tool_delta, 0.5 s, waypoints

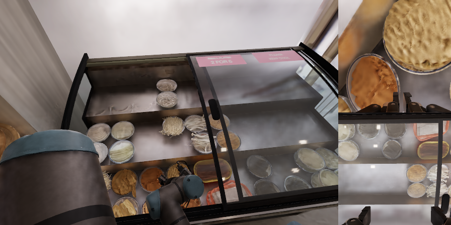R 492 307 298, -4 88 47, -99 1 -10, 87. L -24 849 274, -35 89 28, 70 45 -56, 10. Camera 923, 0 74 68, 100 0 0

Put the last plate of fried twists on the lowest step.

R500500500500500500501 L450419426482492471573
